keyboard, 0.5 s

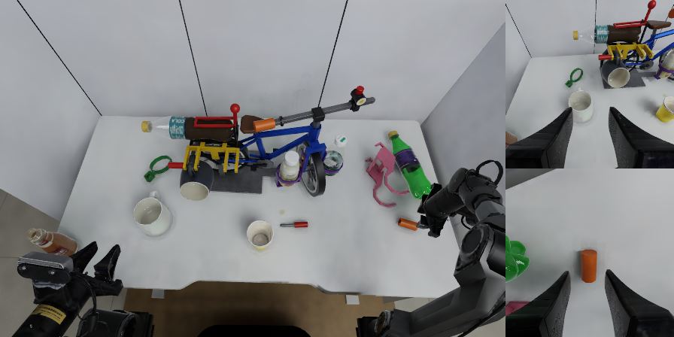R 465 777 274, 2 100 0, -32 1 -95, 38. L -295 558 134, 13 49 86, 99 -1 -14, 40. Camera 850, -1 87 49, 100 1 0

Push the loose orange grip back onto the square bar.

L> x1
